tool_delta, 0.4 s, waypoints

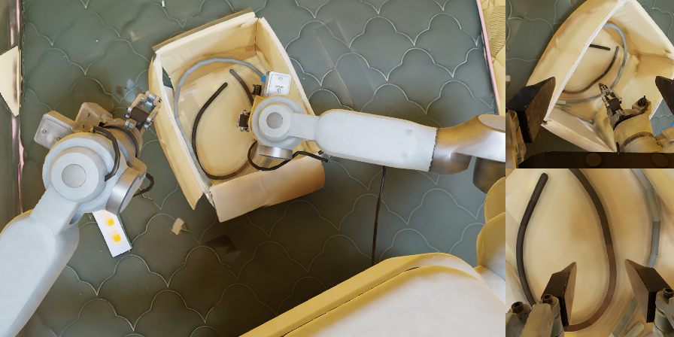R 4 1234 322, -14 96 23, 98 17 -13, 45. L -175 948 249, 8 90 43, 45 -42 79, 84. Camera 1332, 0 98 18, 100 0 0

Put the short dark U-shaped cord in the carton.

R527484360525508510501 L500500500500500500499
